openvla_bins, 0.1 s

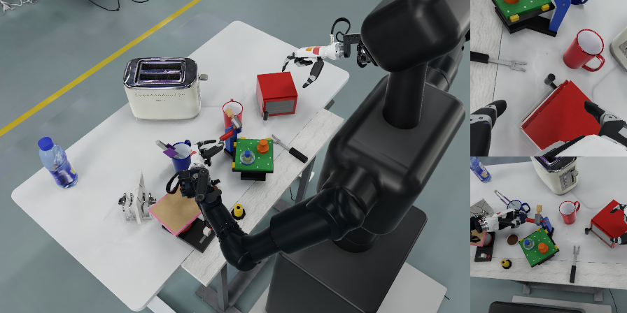R 198 -272 1360, -55 75 37, -76 -63 15, 81, tips -15 81 203, -18 183 213, -23 117 143, -43 121 142, -62 127 142. L -59 -44 1276, 73 -53 44, -61 -21 77, 31, tips 1 120 183, 6 177 185, 14 135 130, 34 139 128, 53 146 128. Camera 1135, 0 -59 -81

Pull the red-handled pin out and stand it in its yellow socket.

128 128 128 128 128 128 207 128 128 128 128 128 128 128 128 128 128 128 128 128 128 128 130 127 129 128 128 128 102 128 128 128 128 128 128 128 128 128 128 128 128 128 128 128
